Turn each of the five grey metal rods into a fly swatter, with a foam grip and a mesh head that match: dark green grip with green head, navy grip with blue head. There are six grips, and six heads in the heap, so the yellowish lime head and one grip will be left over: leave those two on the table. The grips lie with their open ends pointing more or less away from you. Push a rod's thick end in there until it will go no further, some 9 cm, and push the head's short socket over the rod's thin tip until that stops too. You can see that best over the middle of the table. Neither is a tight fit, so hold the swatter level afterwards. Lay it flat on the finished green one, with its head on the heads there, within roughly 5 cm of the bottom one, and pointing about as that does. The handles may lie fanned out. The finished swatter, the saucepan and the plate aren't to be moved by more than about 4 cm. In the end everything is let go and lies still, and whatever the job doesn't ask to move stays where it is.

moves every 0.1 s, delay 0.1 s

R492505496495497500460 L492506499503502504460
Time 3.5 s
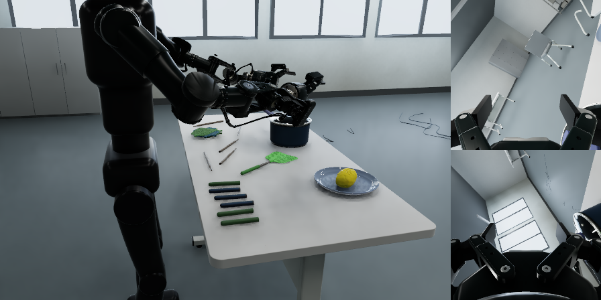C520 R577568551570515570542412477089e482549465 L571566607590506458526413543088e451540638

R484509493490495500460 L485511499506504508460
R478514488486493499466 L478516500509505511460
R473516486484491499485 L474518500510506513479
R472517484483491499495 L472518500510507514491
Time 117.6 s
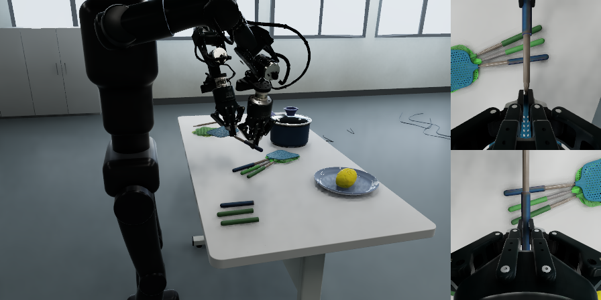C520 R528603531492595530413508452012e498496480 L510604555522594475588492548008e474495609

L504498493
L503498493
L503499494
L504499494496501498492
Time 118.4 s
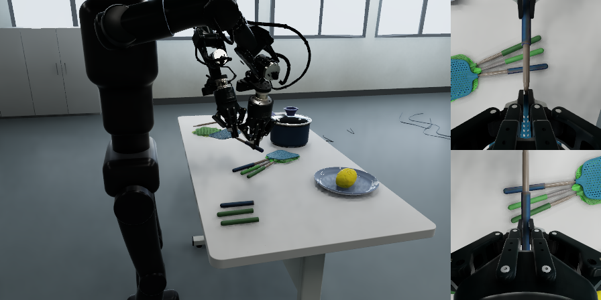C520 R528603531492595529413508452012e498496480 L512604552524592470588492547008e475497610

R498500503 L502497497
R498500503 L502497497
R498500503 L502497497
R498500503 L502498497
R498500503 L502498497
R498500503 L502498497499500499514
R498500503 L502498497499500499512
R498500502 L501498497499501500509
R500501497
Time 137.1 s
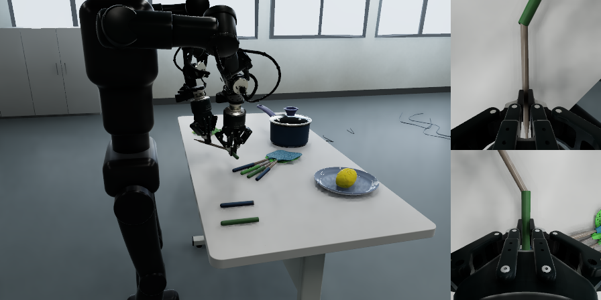C520 R512619556496596527407506464013e499513495 L488619579516599495570492571009e474500615

R503498505501493499490 L513499503499515500492
R502498506501495499490 L509498501499508500492
R501498506501496499490 L507498499499507500492e498502508
R500498505501496500490 L509499499499509500492e498502508
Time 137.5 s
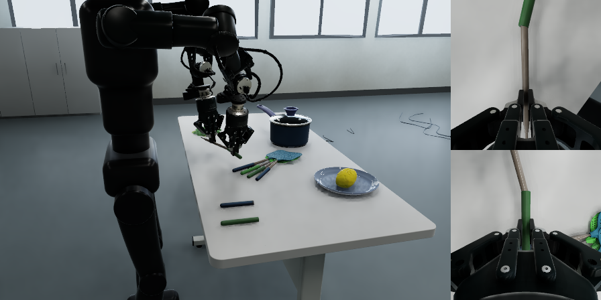C520 R513618557495596527410507458013e499512496 L492618581515599493581492558009e474499616

R500498504501496500490 L508500497498507500492
R500499504501496500490 L507499498498506500492
R499499504500496500490 L506499498499505500492
R501499503 L507499498499504500492
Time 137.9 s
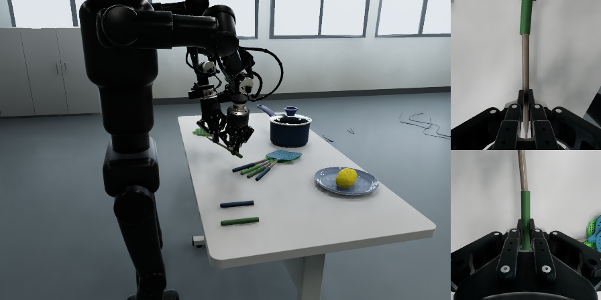C520 R513618558494596528412507454013e498512497 L494618581514599490586493551009e473499618

R501500501500498499490 L508500499500505500492
Re501504497 L505500501
R501501497 L502500501
R499501497
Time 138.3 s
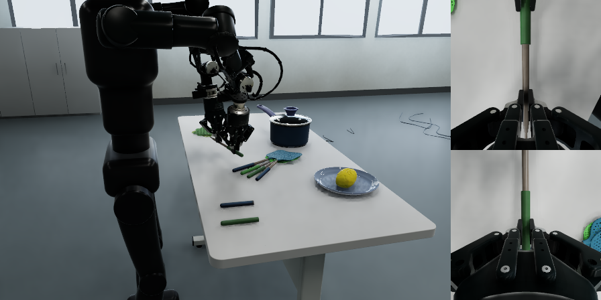C520 R513618559494596528412508452013e498513497 L496618580513598489588493547009e473499617

R500501498
hold
hold
hold
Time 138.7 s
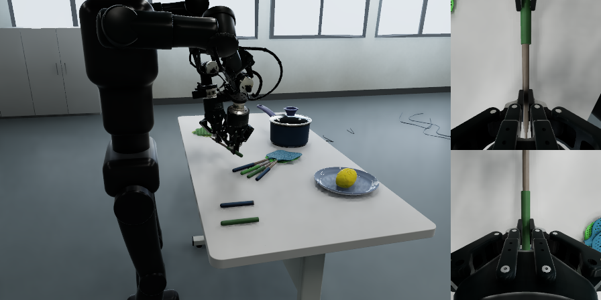C520 R513618559494596528413508452013e498513497 L496618580513599489588493547009e473499617

hold
hold
L505500492
L510500483
L512500477
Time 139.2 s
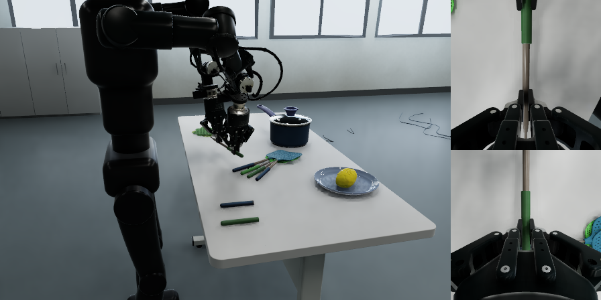C520 R514618558494596527412508452013e498513496 L497618579513599490588493547009e474499615

L511500478
R499500501 L507500483
L504499488
L502500494499500500516
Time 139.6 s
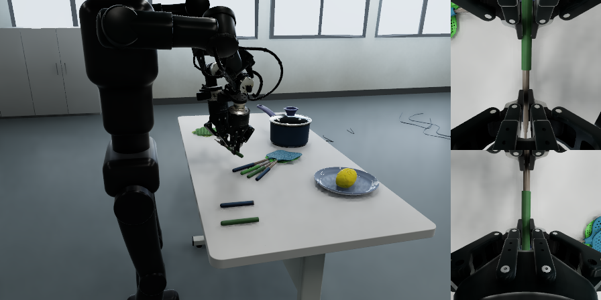C520 R514618558494596527413508452013e498513496 L501618572513599490588493547009e475501610

L501500497499500500516
L500500497499500500512
L498500497
L498500497
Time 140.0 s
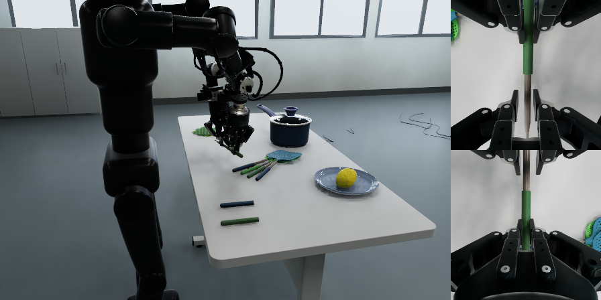C520 R514618558494596527413508452013e498513496 L502618571514598490588492547023e475501610

L498500499
hold
R502500496 L496490505
R505499491 L494481511
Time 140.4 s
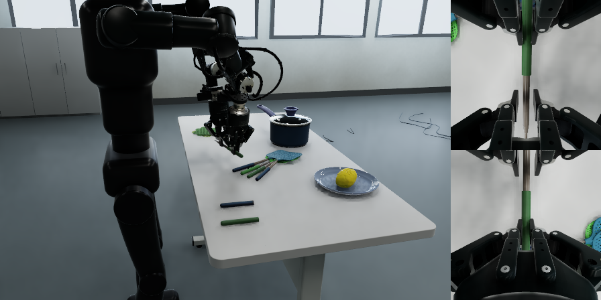C520 R513618558493596528413508452013e499513496 L500617571513599489588494547023e475499612

R509499485 L498483524499495499505
R511499484 L499491534499491499505
R509499487 L499496530499493499500
R509498487 L500498529499493499500
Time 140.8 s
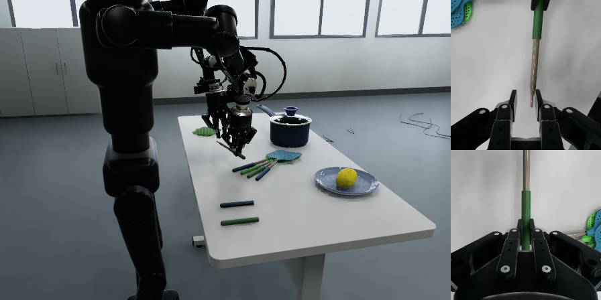C520 R516618554493596528413508452013e499512493 L499613580514598488585494553027e472495619

R509496485 L499500534498491499500
R511495484 L497502538498489500500
R508497489 L497501525499493500500e493496512
R508495489 L498500525499494500500e493496512
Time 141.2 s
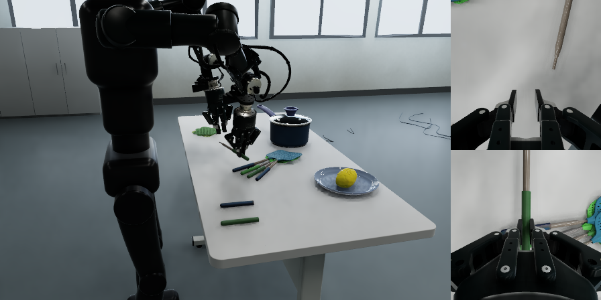C520 R519617548493596528413508452013e500510489 L499613594517598488577494564028e468493629

R509492487e500488497 L499500531498492499500
R511491485e500486497 L499501539499490499500
R509493491 L497501525499493500500
R508492491 L499500525499493500500
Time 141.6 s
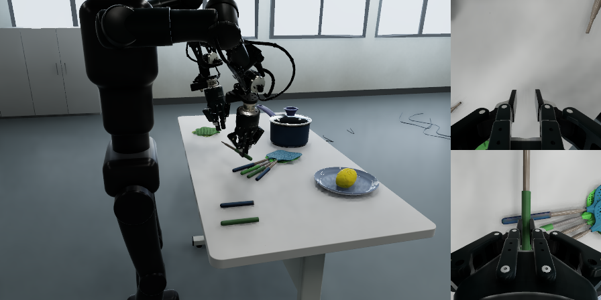C520 R521615544493596527413508452013e500507488 L499613605519597488570495571028e464493635

R507489489 L499501532498491500500
R509487487 L499501539499490499500
R507491491 L499500526499494499500
R507492492e499488501 L499500525499493499500
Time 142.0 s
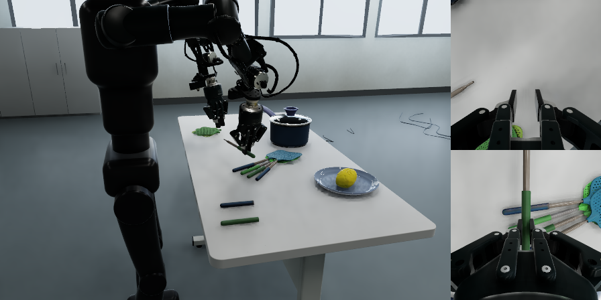C520 R523611540493596528413508452013e500503485 L498613618521597487562497579028e459492641

R506490491e498485502 L499501532498491499500
R508487490 L498502540499490500500
R506490494 L499501527500493500500
R505492494 L499504523499494499500e489506511
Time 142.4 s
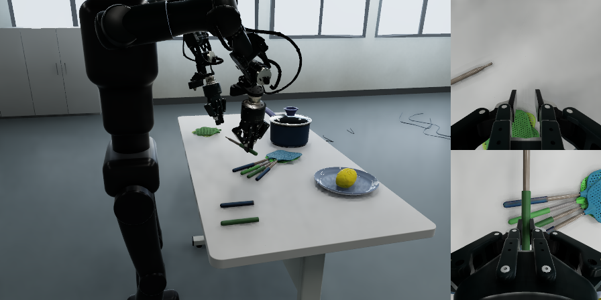C520 R524607537493596528413508452013e499499485 L498614628523597488553498585028e455493646

R504493494 L498507524498494499500e489509512
R505493493e498490503 L498508526499493500500
R505494495e498490506 L499507520499494500500
R505495497 L499505514500496500500
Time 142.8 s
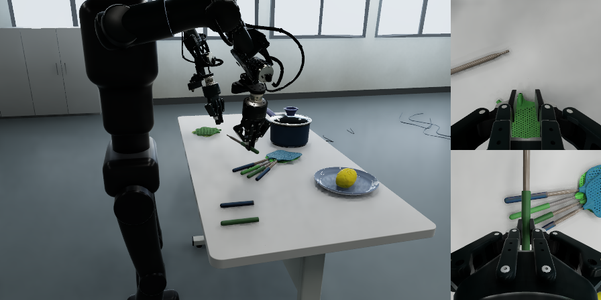C520 R525605535493596528412507452013e499497484 L497616637524596488546500589028e452496649

R503496498 L499507508
R502496498 L500508504
R503496497 L500509501
R503497497e498494506 L500508501
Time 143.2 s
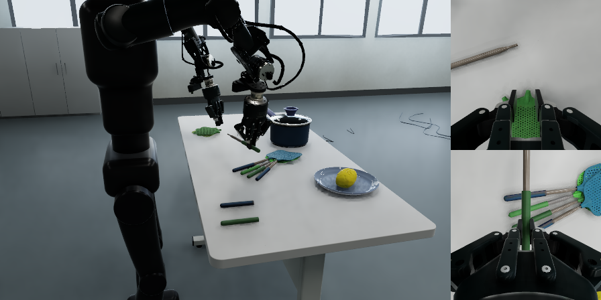C520 R526604534493596528413508452013e498495485 L497619641525596489544499590028e452498649

R503497497e498493507 L500507501
R503497499 L500507501500499500500
R502497499 L500507500
R501498499 L500505500
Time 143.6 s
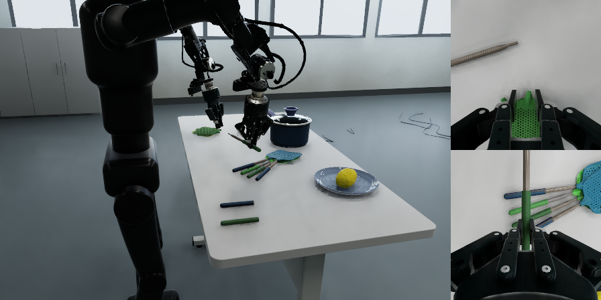C520 R526603534493596527413508452013e498493486 L497622641525596489543500590028e452500649

R502499499
R502499499
R502499499
R503499499
R502499500
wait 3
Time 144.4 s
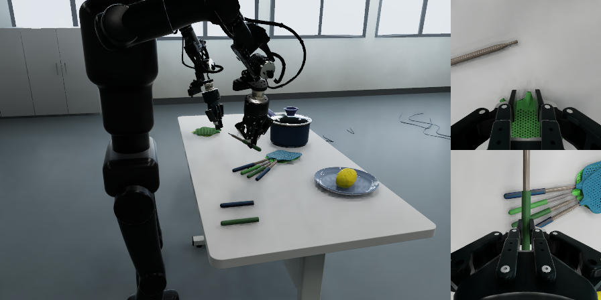C520 R527603534494596527413508452013e498493486 L497623641525596489543500590028e453501649

hold
L500503500
L500506501
L500505500500501500500
L500505499
L500506500
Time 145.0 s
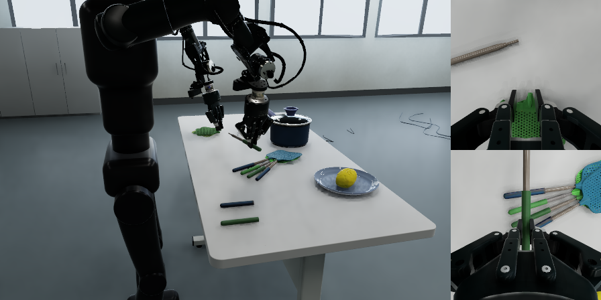C520 R527603534494596527413508452013e498493486 L497625641525596489543499590028e453503648

L499505500
L499505499
L499506499499501500500
L498506500
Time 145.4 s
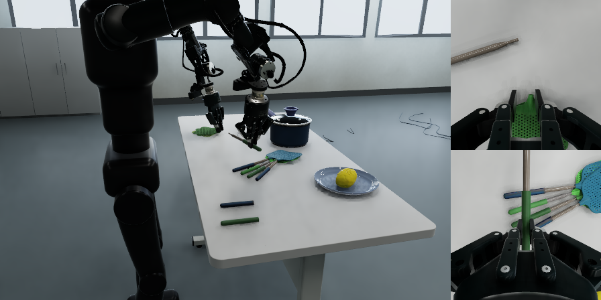C520 R527603533494596527413508452013e498493486 L497627641525596488544500590028e454505648

L498506501
L499504500500501500472
L499501500500501500472
L499500500500500500485
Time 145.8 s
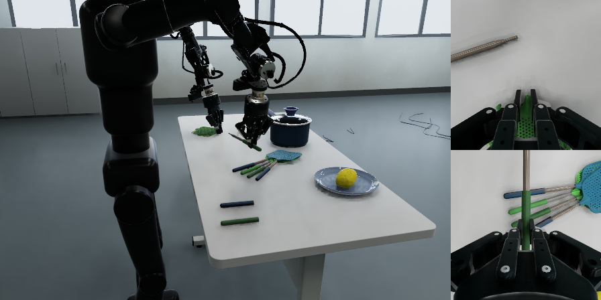C520 R527603533494596527413508452013e498493486 L497628641525596488544500590012e454506648

L499500500500500501493
L499500500500500501493
L499500500500500500493
hold
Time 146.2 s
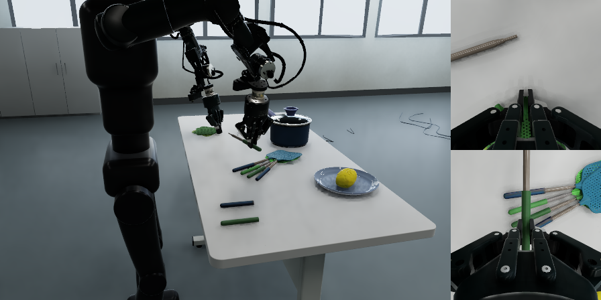C520 R527603533494596527413508452013e498493486 L497628641525596488544500590008e454506648

hold
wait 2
L500488500
L500477500
L503470498500501499493
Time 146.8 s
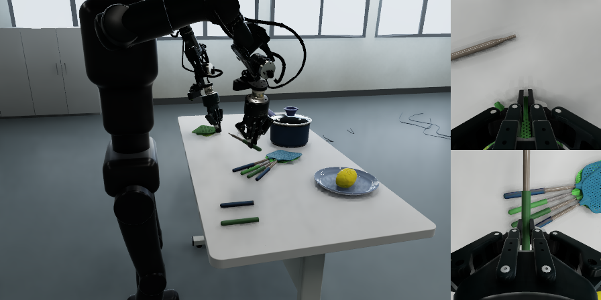C520 R527603533494596527413508452013e498493486 L496626641524596488544500590008e453504649

L502470495499502498493
L503478481497505495493
L503486470495508493493
L502492472496507495493
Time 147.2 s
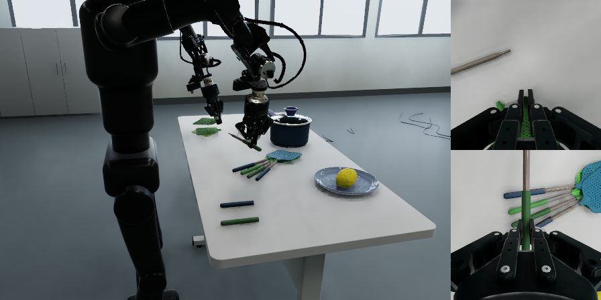C520 R527603533494596527413508452013e498493486 L497615633529594482551501586008e450496650

L503494473496507494493
L503495466495509492493
L501496466495509493493
L500497466495509494493
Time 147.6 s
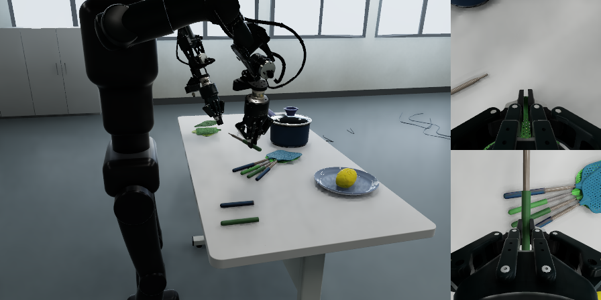C520 R527603533494596527413508452013e498493486 L498613621535590473561500580008e449496651

L501497464494510494493e499509502
L500498464494509494493e500510502
L500498466494508494493
L499498463495510493493
